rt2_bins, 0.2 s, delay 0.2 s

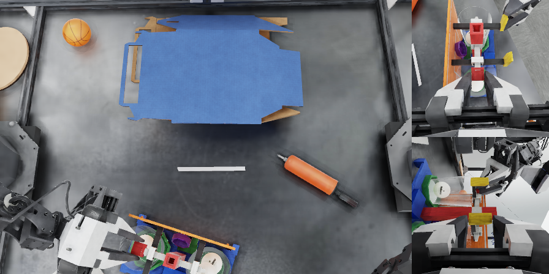R -253 37 139, 81 59 3, -3 -1 100, 32. L -163 126 138, -20 -68 -70, -95 30 -2, 20. Camera -173 -7 781, 30 2 -95, 0 -100 -2

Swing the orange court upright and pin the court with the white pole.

0 128 128 128 128 128 128 187 128 128 128 128 128 128 232
